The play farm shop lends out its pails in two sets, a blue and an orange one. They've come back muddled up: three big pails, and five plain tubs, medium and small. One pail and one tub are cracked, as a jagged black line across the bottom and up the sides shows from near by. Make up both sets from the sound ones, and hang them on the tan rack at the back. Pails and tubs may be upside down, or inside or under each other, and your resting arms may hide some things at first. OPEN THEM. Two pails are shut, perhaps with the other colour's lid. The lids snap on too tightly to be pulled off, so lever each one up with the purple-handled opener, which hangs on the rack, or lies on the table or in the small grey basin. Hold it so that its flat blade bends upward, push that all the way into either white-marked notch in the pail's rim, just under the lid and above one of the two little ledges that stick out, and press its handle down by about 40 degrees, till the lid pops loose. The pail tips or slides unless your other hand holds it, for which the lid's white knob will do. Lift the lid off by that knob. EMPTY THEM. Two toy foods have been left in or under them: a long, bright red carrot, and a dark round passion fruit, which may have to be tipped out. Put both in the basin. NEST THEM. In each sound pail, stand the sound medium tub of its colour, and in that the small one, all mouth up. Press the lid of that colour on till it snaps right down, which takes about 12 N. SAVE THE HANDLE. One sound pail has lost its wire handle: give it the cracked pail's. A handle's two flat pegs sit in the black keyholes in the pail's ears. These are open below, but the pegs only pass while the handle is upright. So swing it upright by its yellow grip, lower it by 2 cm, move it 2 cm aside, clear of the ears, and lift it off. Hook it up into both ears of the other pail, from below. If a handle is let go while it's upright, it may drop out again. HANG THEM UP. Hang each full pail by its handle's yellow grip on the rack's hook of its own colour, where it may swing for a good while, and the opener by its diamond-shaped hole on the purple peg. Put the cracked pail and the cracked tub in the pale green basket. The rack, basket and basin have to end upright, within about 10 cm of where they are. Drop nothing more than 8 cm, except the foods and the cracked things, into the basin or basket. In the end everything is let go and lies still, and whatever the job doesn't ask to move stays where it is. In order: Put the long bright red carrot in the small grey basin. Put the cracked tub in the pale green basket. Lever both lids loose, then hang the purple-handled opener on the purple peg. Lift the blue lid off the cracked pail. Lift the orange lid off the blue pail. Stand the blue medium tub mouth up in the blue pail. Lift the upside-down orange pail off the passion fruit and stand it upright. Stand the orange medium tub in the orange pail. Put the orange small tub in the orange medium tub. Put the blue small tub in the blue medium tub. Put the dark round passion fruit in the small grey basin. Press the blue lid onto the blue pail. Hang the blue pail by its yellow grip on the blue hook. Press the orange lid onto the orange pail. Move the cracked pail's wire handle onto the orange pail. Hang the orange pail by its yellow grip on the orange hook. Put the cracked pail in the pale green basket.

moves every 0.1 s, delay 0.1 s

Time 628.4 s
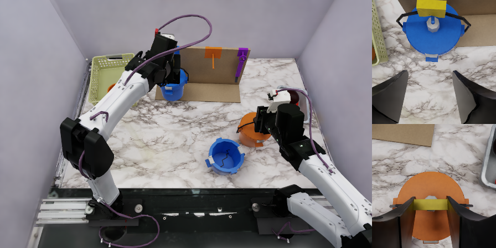C561 R573677350493547588600499509044 L483658385505565576600501493066

R500498501
hold
hold
R500498501
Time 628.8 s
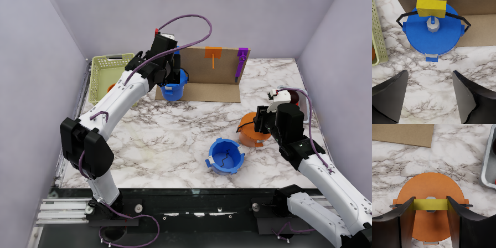C561 R574677350493547588600499508044 L483658385505565576600501493066

R500497501
R499495502
R499493502500501500490
R499491502
R500489502
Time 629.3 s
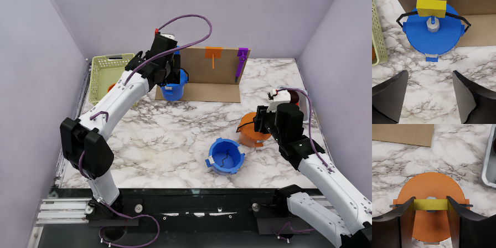C561 R574677351494547588600500507044 L483658385505565576600501493066

R500488501
R500489500
R499488499
R499488499
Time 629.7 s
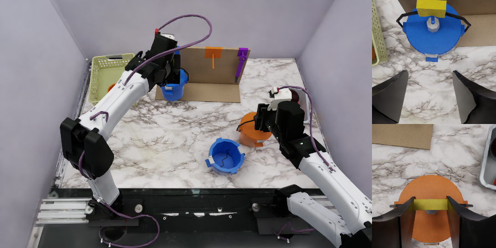C561 R574675351494547588600500507044 L483658385505565576600501493066

R499489499
R499491499
R499492499
R500493500
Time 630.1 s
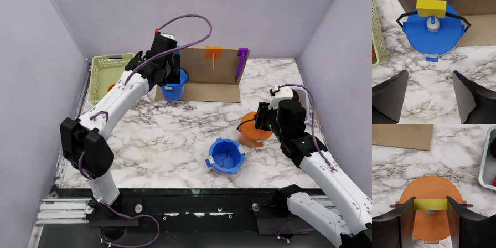C561 R574674351494547588600500506044 L483658385505565576600501493066

R500494500
R500494500
R498494499
R499495499
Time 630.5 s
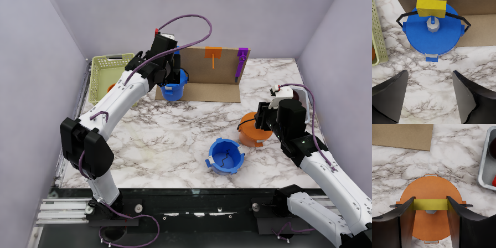C561 R574673351494547588600500506044 L483658385505565576600501493066

R500497499
hold
hold
hold
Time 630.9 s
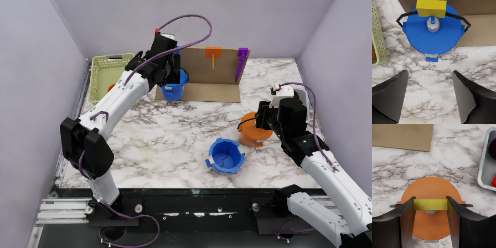C561 R574672351494547588600500506044 L483658385505565576600501493066

R500499499
R500498499
R499495499
R499493499
R499487499
R499482499
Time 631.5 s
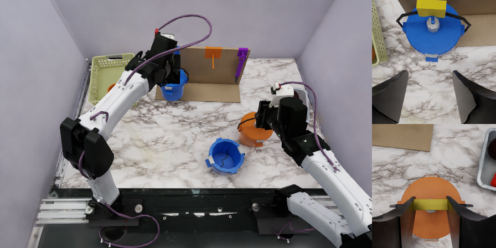C561 R574671350494548588600500507044 L483658385505565576600501493066

R498471502
R496461506503501501490
R484458518506501502490
R475460527507502502490
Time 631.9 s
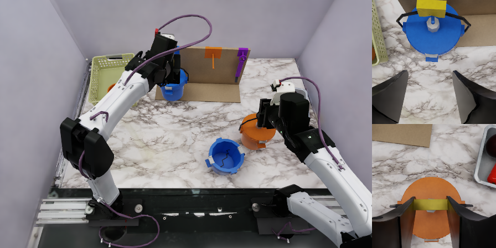C561 R573665350495552586600498507044 L483658385505565576600501493066

R472469529506503503490
R471476532505505504490
R472476533506507504490
R474476532507507504490
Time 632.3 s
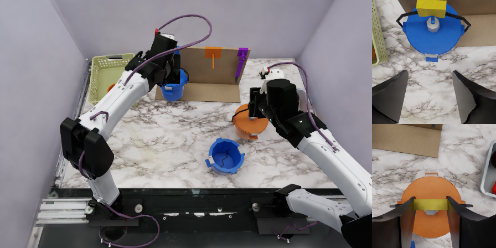C561 R563661357496553585600496508044 L483658385505565576600501493066

R471477534508507505490
R470477535508507505490
R472476534509507505490
R469476536509507506490
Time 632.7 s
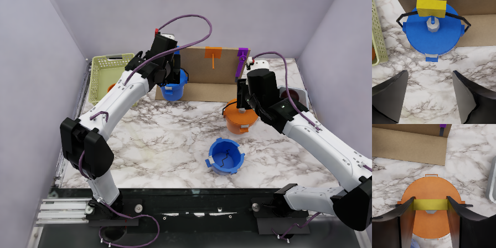C561 R554660366499554584600494505044 L483658385505565576600501493066

R469477536509507506490
R471477535509507506490
R470479535509506506490
R469480535508506505490
